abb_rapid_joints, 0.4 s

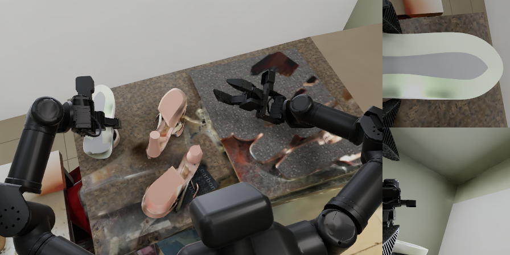R joints 88 -115 -73 -91 -152 23 56, 538 -147 244, 38 83 41, 42 24 -87, 94. L joints -99 47 -78 -73 142 73 61, 579 250 101, 41 -6 -91, -19 -98 -1, 92. Camera -81 129 1017, 52 -16 -84, -30 -95 0
T_ROB_R: MoveAbsJ [88.0,-115.1,-72.8,-90.8,-152.1,23.4,55.6], vmax, fine, tool0;
T_ROB_R: g_MoveTo 94.5;
T_ROB_L: MoveAbsJ [-98.8,46.7,-78.2,-72.6,142.2,73.0,60.5], vmax, fine, tool0;
T_ROB_L: g_MoveTo 91.8;

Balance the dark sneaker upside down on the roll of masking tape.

T_ROB_R: g_MoveTo 94.6;
T_ROB_L: MoveAbsJ [-99.7,47.4,-80.8,-73.9,141.1,71.4,58.1], vmax, fine, tool0;
T_ROB_L: g_MoveTo 50.2;
